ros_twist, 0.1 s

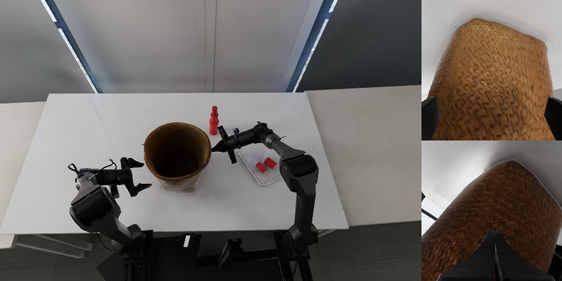R 363 5 131, -5 85 -53, -76 -38 -52, 0. L 247 285 129, 31 -70 -64, 92 40 1, 95. Camera -141 32 1073, 50 -2 -86, -1 -100 1

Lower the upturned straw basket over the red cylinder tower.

right_twist: {linear: {x: 0.000, y: 0.000, z: 0.000}, angular: {x: 0.00, y: 0.00, z: 0.00}}
right_gripper: {position: 0.000}
left_twist: {linear: {x: 0.000, y: 0.000, z: 0.000}, angular: {x: 0.00, y: 0.00, z: 0.00}}
left_gripper: {position: 0.096}
